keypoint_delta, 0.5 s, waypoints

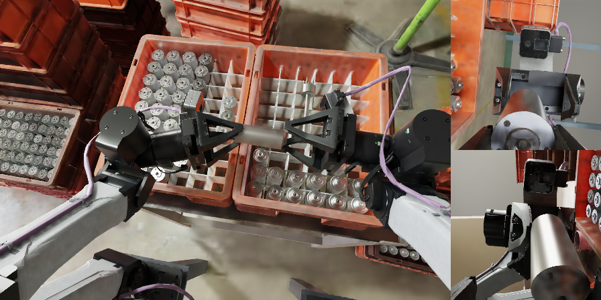R 68 429 182, -97 0 23, -1 100 -2, 67. L -24 444 196, 98 5 18, 3 -99 12, 33. Camera 666, -9 93 35, 100 10 0

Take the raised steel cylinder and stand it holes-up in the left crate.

R521506477511503543508510523 L475474503498511501498480518
